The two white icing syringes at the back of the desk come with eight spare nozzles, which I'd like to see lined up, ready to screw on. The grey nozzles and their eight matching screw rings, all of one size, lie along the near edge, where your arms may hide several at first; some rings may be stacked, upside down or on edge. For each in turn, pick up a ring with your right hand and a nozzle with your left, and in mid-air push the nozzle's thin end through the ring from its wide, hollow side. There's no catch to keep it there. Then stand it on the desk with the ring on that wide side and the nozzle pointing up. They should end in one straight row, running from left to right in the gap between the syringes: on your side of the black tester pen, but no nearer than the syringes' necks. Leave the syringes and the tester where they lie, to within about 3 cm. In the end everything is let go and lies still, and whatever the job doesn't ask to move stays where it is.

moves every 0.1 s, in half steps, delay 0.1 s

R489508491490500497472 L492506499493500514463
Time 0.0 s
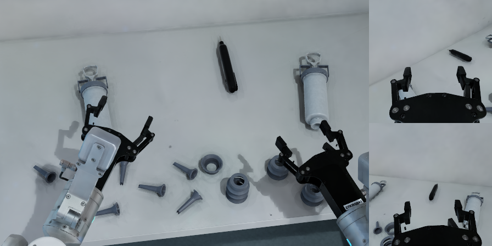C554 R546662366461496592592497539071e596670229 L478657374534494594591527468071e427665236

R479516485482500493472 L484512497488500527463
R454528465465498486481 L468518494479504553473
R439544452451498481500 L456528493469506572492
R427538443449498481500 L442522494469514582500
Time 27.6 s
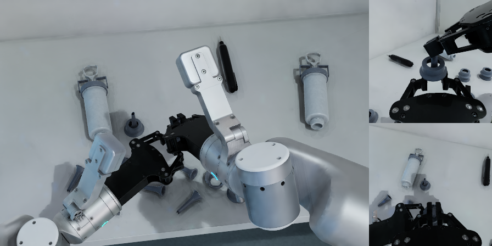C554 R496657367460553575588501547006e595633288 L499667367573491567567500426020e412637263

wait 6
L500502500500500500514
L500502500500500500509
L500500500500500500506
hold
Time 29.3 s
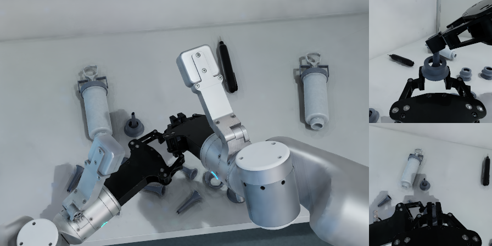C554 R496656368460553575588501547006e594633288 L499669368573491567568500426028e412637263

R495498510 L462530472
R486524533 L429530482487496511500
R477546553 L412526490475494520500
R469572574502502500496 L407516508454488535500
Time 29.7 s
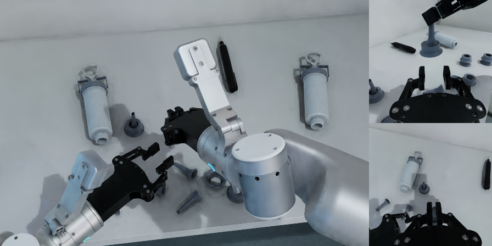C554 R494658372460553575588501547006e591633289 L490675364573499568568498427028e408635259

R466580588 L415514519439484548500
R469588586 L429498522439484550500
R485550551 L459490515464490532500e491462509
R485550549 L463490516460490534500e510472531
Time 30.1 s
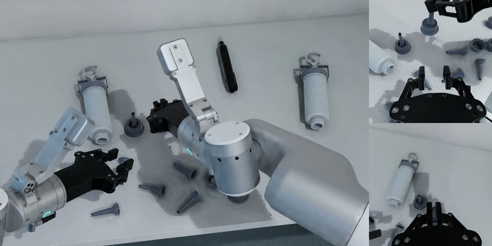C554 R488673388460552575589501546006e578633291 L474680366558548565577492437028e400621258

R481556549 L447516513439486544500
R488544525 L467488520460490532500
R497542520 L468486526460490534500
R495542512 L447514513439486546500
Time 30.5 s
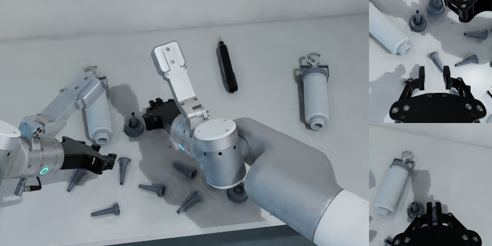C554 R485683396460552576589501546006e568633291 L462685367533585542585493448028e410613271

R498544502 L454498525437486550500
R500532498 L468496524453490539500
R496522496 L477494523470492528500e646444569
R496510496 L479494515487496517500
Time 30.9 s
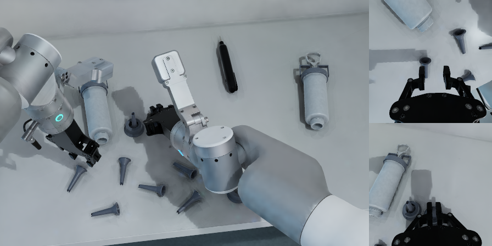C554 R485688397461552576589500546006e564633291 L456686369508599508590496456028e430604287

R496506496 L487492511499500510500
R498504498 L496496502
R498504498
R498504498
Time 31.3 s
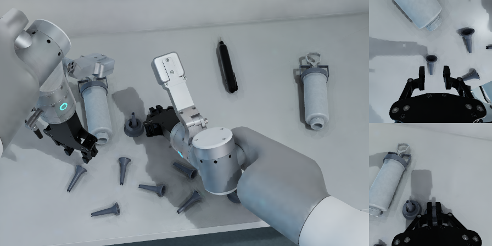C554 R485689397461552576589500546006e564634291 L454685370504600508590500456028e438601290

R496504496
R496502496
hold
hold
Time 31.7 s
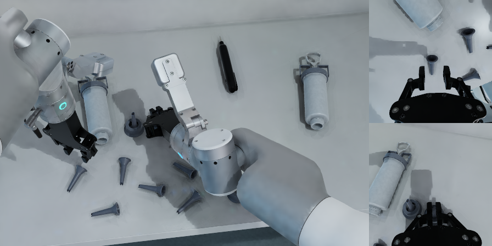C554 R485689397460552576589500546006e564634290 L454685370504600508590500456028e438601290

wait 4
R502500500502500500539 L500500500500500500506
R502500500502500500539 L500500500500500500506
R509494491500500500531
R513484483500502500511
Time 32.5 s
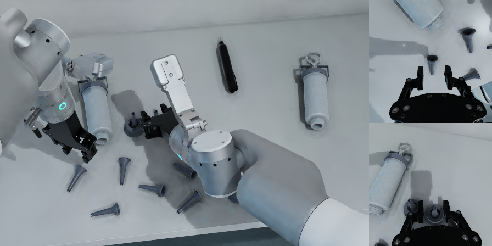C554 R485689396460551576589500546037e566634290 L454685370504600508590500456033e438601290

R528480462
R540478442 Le508488502
R563486426500502502500 Le510484503
R572490414
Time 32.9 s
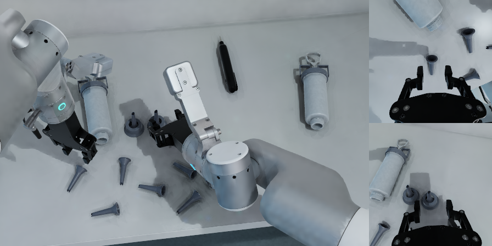C554 R492685388462551577589500545043e580637289 L454685370504600508590500456033e438600290

R578498409498502500500 L504500500
R580498409 L504502498
R578498407498502500500 L502504498
R582500409
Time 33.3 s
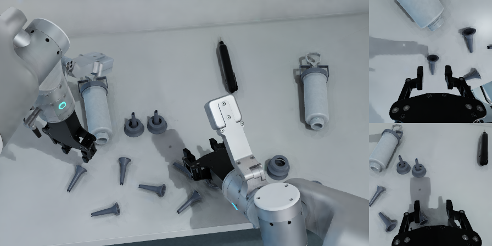C554 R509684370464552577590499543043e601640280 L454685370504600508590500456033e439599290

R574498414498504502500e582506435 Le510488503
R573498420e572502432 Le510486503
R548500439 L494496504
R537500460
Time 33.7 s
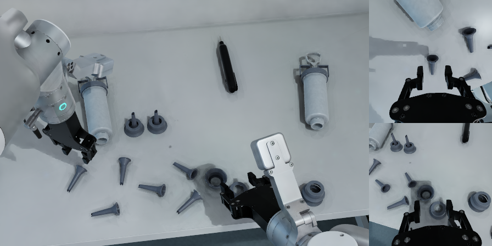C554 R525685353465553577591500541043e617640268 L454685371503600508590501456033e440598291

R515496481
R506498494
hold
hold
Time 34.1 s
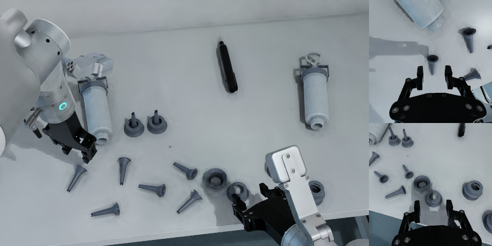C554 R526685350465553577591500541043e621639265 L454685370504600508590500456033e440597291

hold
hold
hold
hold
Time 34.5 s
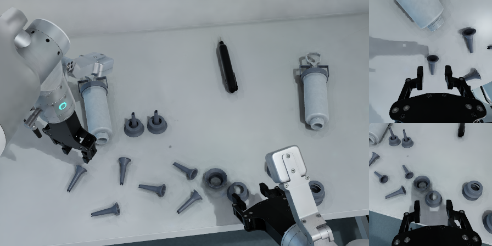C554 R526684350465553577591500541043e621639265 L454685371504600508590500456033e440598291

hold
R497506510 L500510500
R495514518 L500522498
R490532531500502498500 L498542496500498500500
R488542539 L500556496
R488542535 L500554496
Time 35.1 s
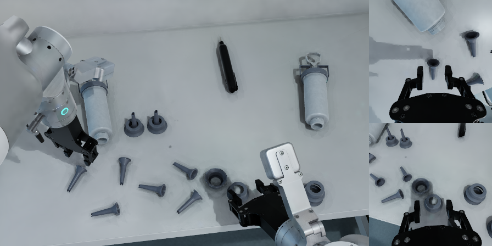C554 R525688354466553578591500540043e618641267 L454690371504600509590500457033e441600291

R494538530 L502548496
R497526518 L500532498
R499516508 L498522496
R500508504 L498512498
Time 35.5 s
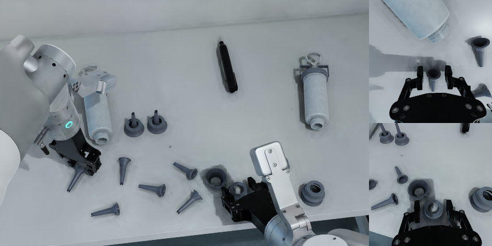C554 R523695359466553578592500540043e614643269 L454697371504600509590500457033e443605291

R500504502 L498508498
L498506498
L498506496
L498506496
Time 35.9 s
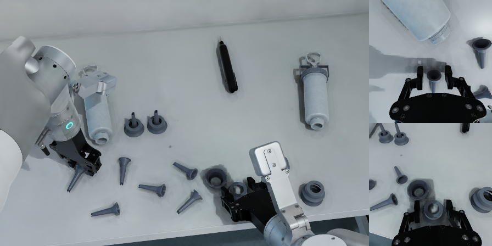C554 R523695359466553578592500540043e613643269 L454697371504600509590500457033e443606291

L498504498
hold
hold
hold
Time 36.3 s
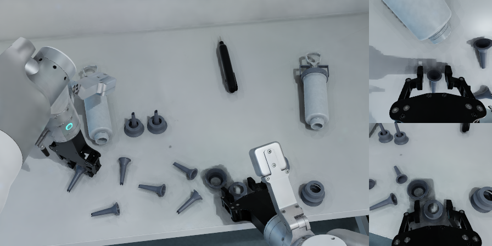C554 R523695359466553578592500540043e613643269 L454698371504600508590500457033e444606291

hold
R500500500500500500478 L500500498498498500466
R500500500500500500478 L500500500498498500466
R500500500500500500484 L500500500500500500478
R500500500500500500490 L500500500500500500481
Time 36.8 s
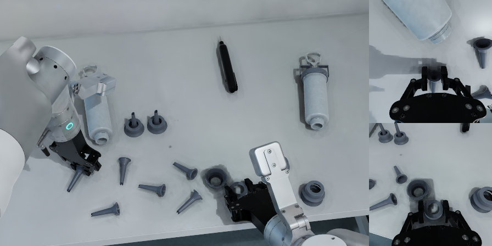C554 R523695359466553578592500540031e613643269 L454698371503600508590500457020e444606291

R500500500500500500490 L500500500500500500481
R500500500500500500490 L500500500500500500481
hold
hold
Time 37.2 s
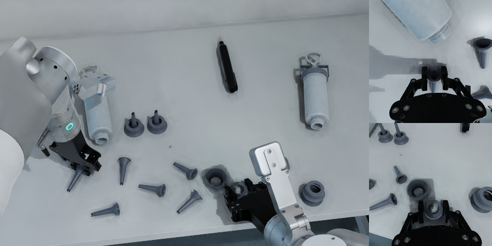C554 R523695359466553578592500540031e613643269 L454698371504600508590500457020e444606291

R500492500 L500492500
R500482500 L500482500
R496462502 L508466501508520497490
R496446504 L518454503518538493490
R490436507 L526450502531558492490
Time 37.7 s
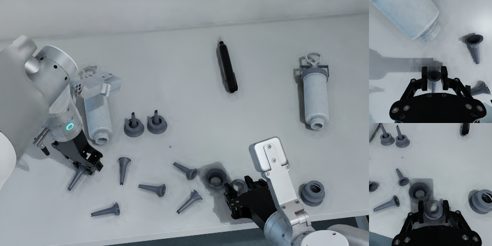C554 R522691359466554577592500540031e614642270 L456695370506599511586500448020e439602290

R487434509 L534454500539574490490
R483432509502498502490 L538458496542580495490
R481432509 L537460492546580499490
R483434509502496500490 L540462495552578505490e431492456
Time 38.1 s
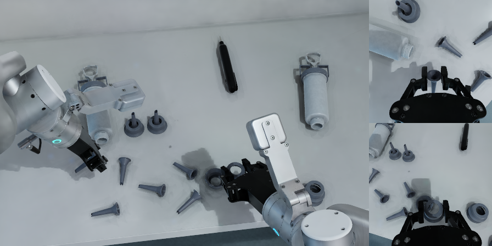C554 R520679361466553577591500541031e613640273 L464687371522592531547518414020e424591283

R481432509 L536462494554576507490e437506458
R481432509e487496515 L547462493556572508490
R479432509502498502490e485498515 L541466493559568512490
R482434507 L542464495563566518490
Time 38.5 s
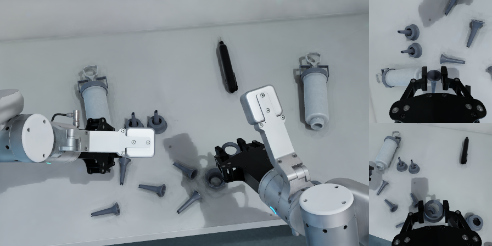C554 R516665362464553576591500542031e611637277 L474678371541575552489561421020e413591275

R485432509502498500490 L538464494567562520490e470516474
R482432507 L543464493571558522490e469526476
R481432509502496500490 L541468493571552522490
R482432507 L545470491572548527490
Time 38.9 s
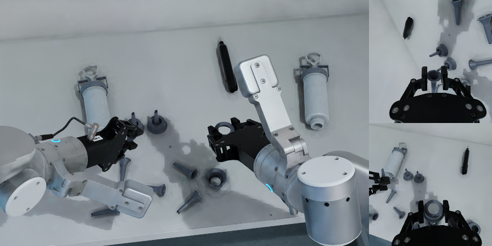C554 R513653363463554576590500544031e608634281 L483670370555552565452584474020e408593272

R487432511 L543470493576544529490e492528496
R485434511502498502490 L547472489578538531490e494540500
R485434511 L543472491578532527490
R481442511e471490520 L545470491580526529490
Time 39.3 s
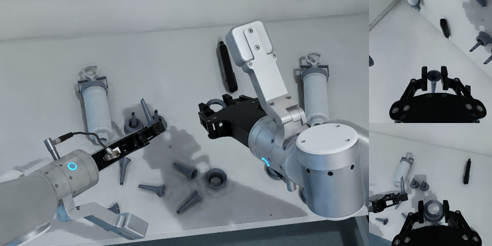C554 R510641365461553575589500545031e604630285 L492662369566525571435566537020e409598273

R475450508500498500490e467492520 L545474493582522533490
R466474506 L547476491580518531490e525542522
R461488510 L543478493578512529490e527548520
R464500506 L526486496557504518490
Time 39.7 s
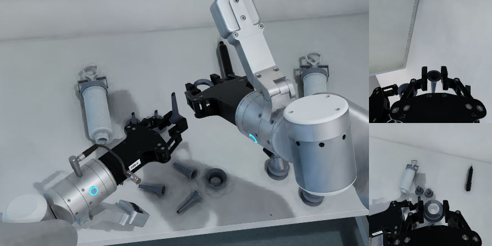C554 R504635366460553575589501546031e598629288 L499656368572501570432522570020e413602277

R474502504 L522492495537502512490
R490502503 L510498499518500507490
L504502500e494514494
Le489514491
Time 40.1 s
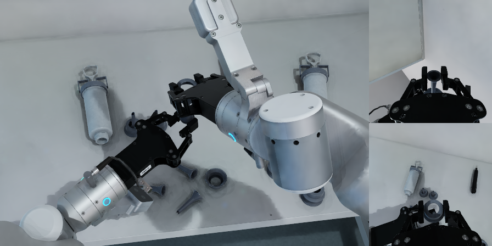C554 R500635367460553575588500547031e594629290 L503655367574491567433499574020e417606280

L494498504
L498498502
hold
hold
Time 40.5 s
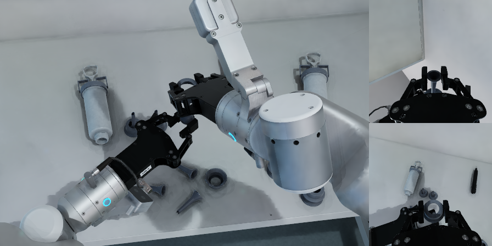C554 R500635367460553575589500546031e594629290 L503655368573491568432500573020e416607279

hold
R500504500
R500510498 L500496502
R500520498 L500486502
R498528496 L500476500e479502483
R498526496 L500470500e477502481
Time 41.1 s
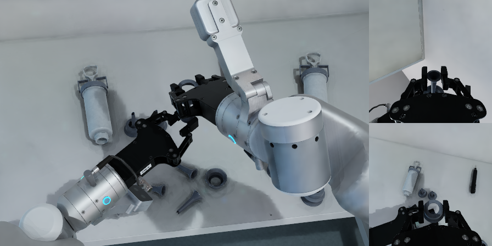C554 R500637368461553575589500546031e594630289 L503653368573491567432500574020e415607278

R498524496 L494472502
R498516496 L498482500
R498512496 L500484500
R498506498 L500494500
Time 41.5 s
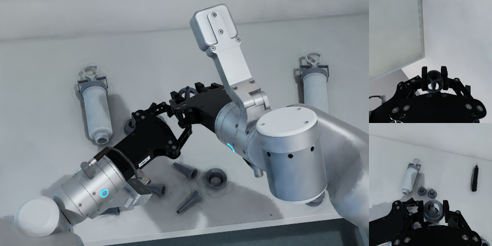C554 R500640367461553575589500546031e595631289 L503648368573491568432500573020e412606276

R498504498
R498502498
R498502498
R498502498
R498502498
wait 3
R498500498500500500514
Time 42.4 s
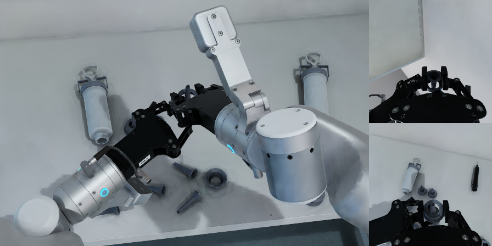C554 R500641367461553575589500546031e595631289 L503648368573491568432500573020e412606276

R498500498500500500510
R498500498500500500506
hold
hold
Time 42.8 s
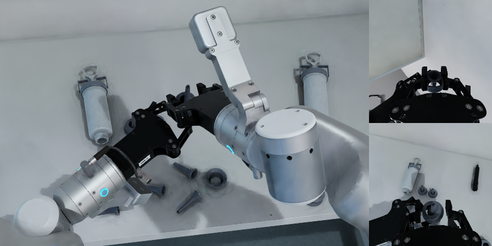C554 R500641367461553575589500546040e595631289 L503648368573491568432500573020e412606276

hold
R500494502
R500490504
R500482506
R499480508
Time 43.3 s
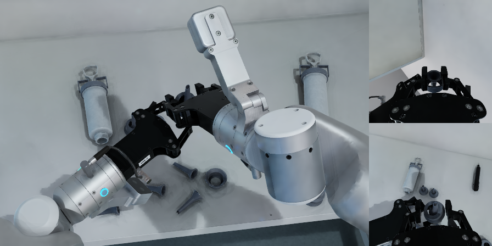C554 R499640367460553575589501546040e595631289 L503648368573491568432500573020e412606276

R500486506
R502492504
R504496504
R504496504
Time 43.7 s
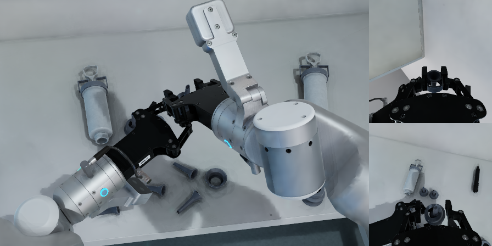C554 R499638367461553575589501546040e594630289 L503648368573491568432500573020e412606276

R504496504
R504496504
R502498502
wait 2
R502500502502500500461
R502500502502500500461
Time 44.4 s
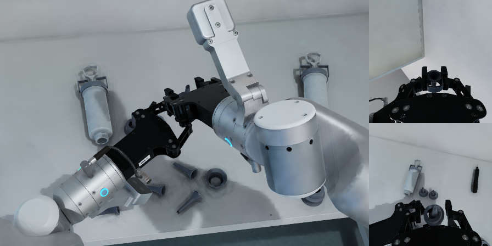C554 R499638368461553575589500546034e594630289 L503648368573491568432500573020e412606276

R500502500500500500473
R498502498500500500493
hold
hold
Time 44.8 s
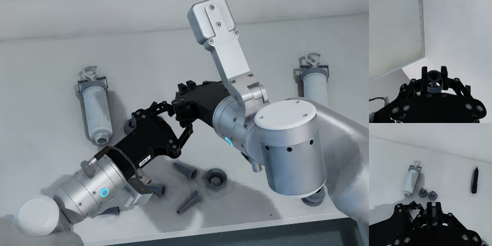C554 R499638368461553575589500546006e594630289 L503648368573491567432500574020e412606276

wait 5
L500500500500500500514
L500500500500500500509
L500500500500500500506
hold
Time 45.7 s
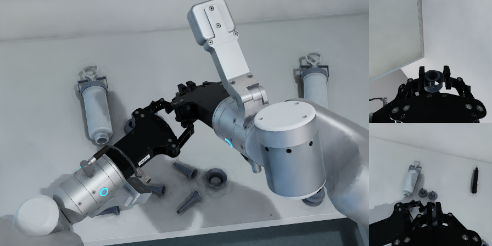C554 R499638368461553576589500546006e594630289 L502648368573491568432500573028e412606276

hold
hold
R500498500 L502504498
R500496500 L502508498
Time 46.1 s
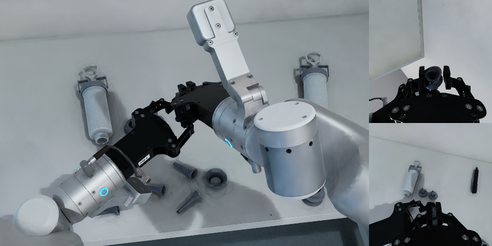C554 R499638368461553575589500546006e594630289 L502648368573491568432500573028e412606276

R500492500 L498520496
R502488502 L496532494
R500492506 L475540478498500504500
R499498510 L458538463
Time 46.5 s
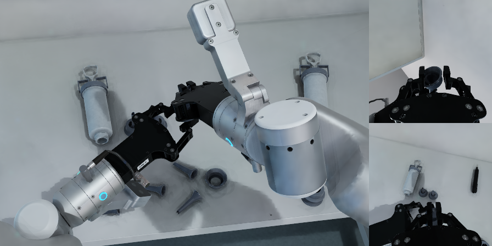C554 R499638368461553575589500546006e594630289 L501651367573490568432500573028e411607275

R496532528 L441542458491496521500e447486451
R495560544500502498496 L435550458481494541500e438466436
R496594558496504498496 L436544470474494562500
R494608566 L447542481469498578500
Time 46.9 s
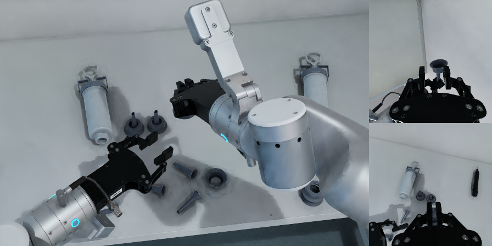C554 R498645374461552576589500546006e592631290 L490663359571515569432492573028e404603267

R495616572496504498496 L459532485467510584500
R495616572498506498496 L463532486463516584500e521436513
R494612568498506498496e442520502 L469534486459526580500e548450541
R496612564496504498496 L469538486453530577500
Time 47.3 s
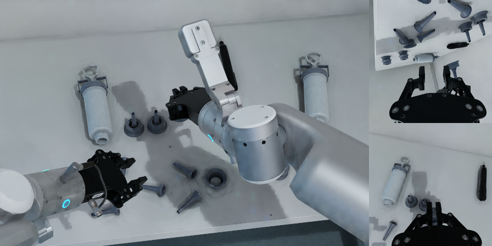C554 R497666389463553576590500544006e585633290 L480675353549571551448477582028e406587267

R497598546 L470536492452534569500
R504584532 L472538492448536563500
R503562516 L474530496461528546500e602512565
R504548504 L488522499474520528500e565534542
